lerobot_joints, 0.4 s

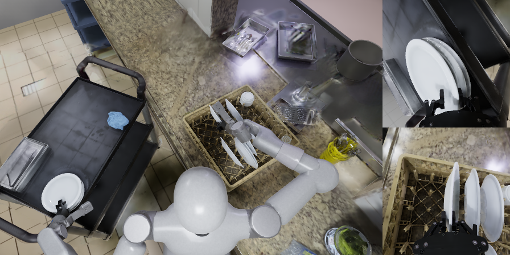R joints 98 53 -99 -109 103 46 -28, 529 -131 202, 62 25 -74, 58 -78 23, 9. L joints 72 27 -73 -105 19 -18 -44, 125 661 94, 59 31 -75, -67 -35 -66, 26. Camera -91 37 1308, 47 -1 -88, -2 -100 0
{"right_j1.pos": 98.4, "right_j2.pos": 53.2, "right_j3.pos": -98.8, "right_j4.pos": -108.8, "right_j5.pos": 102.8, "right_j6.pos": 46.1, "right_j7.pos": -27.8, "right_grip.pos": 13, "left_j1.pos": 71.9, "left_j2.pos": 27.2, "left_j3.pos": -72.5, "left_j4.pos": -105.2, "left_j5.pos": 18.9, "left_j6.pos": -17.8, "left_j7.pos": -44.4, "left_grip.pos": 37}

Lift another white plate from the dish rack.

{"right_j1.pos": 100.2, "right_j2.pos": 55.5, "right_j3.pos": -96.9, "right_j4.pos": -110.7, "right_j5.pos": 102.8, "right_j6.pos": 46.0, "right_j7.pos": -24.6, "right_grip.pos": 0, "left_j1.pos": 71.4, "left_j2.pos": 24.1, "left_j3.pos": -75.7, "left_j4.pos": -107.1, "left_j5.pos": 17.9, "left_j6.pos": -20.0, "left_j7.pos": -48.4, "left_grip.pos": 39}
